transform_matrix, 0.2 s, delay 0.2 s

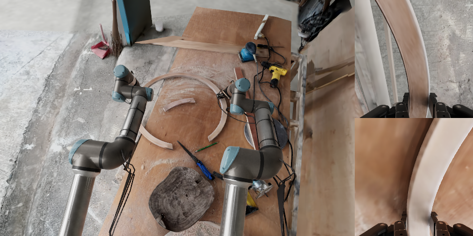R 985 -221 18, 41 21 -89, -32 94 7, 37. L 982 327 28, 31 -17 -94, 31 95 -7, 33. Camera 82 14 1151, 53 4 -84, 7 -100 0
right matrix: -0.855 -0.321 0.407 0.985 -0.257 0.944 0.205 -0.221 -0.450 0.071 -0.890 0.018; gripper: 0.037
left matrix: -0.900 0.309 0.307 0.982 0.269 0.949 -0.166 0.327 -0.343 -0.067 -0.937 0.028; gripper: 0.033

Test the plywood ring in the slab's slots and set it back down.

right matrix: -0.855 -0.321 0.407 0.978 -0.257 0.944 0.205 -0.224 -0.450 0.070 -0.890 0.035; gripper: 0.058
left matrix: -0.898 0.315 0.308 0.977 0.275 0.947 -0.168 0.330 -0.345 -0.066 -0.936 0.043; gripper: 0.058
